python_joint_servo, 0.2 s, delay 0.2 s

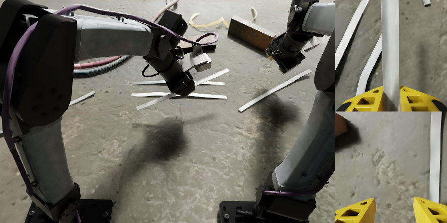R joints -15 114 85 -35 5 46, 456 -363 86, 40 -19 -90, -82 -50 -26, 39. L joints -32 110 78 -34 21 30, 341 -60 89, 12 -51 -85, -93 -37 8, 13. Camera -74 -11 564, 57 2 -82, 2 -100 -1
right.servo_j([-0.256, 1.993, 1.485, -0.611, 0.088, 0.798])
right.gripper.move(0.039)
left.servo_j([-0.564, 1.920, 1.368, -0.598, 0.374, 0.522])
left.gripper.move(0.013)

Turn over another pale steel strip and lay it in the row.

right.servo_j([-0.289, 2.109, 1.599, -0.827, 0.233, 0.727])
right.gripper.move(0.040)
left.servo_j([-0.616, 2.063, 1.402, -0.702, 0.271, 0.866])
left.gripper.move(0.000)
